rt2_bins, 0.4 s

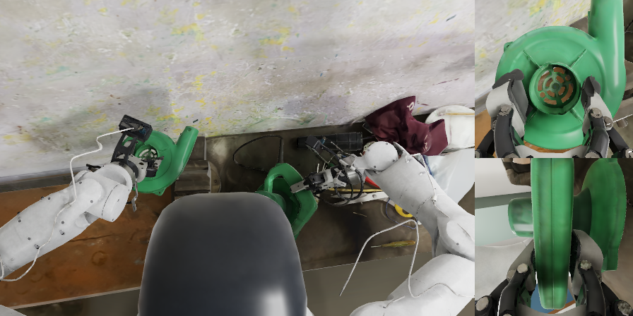R 386 -203 162, -12 90 -43, 12 -41 -90, 32. L 466 185 287, 66 -22 -72, -42 -90 -11, 63. Camera 56 -31 1208, 39 -2 -92, -6 -100 -1

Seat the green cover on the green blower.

0 128 145 149 93 116 151 254 128 128 128 128 128 128 208
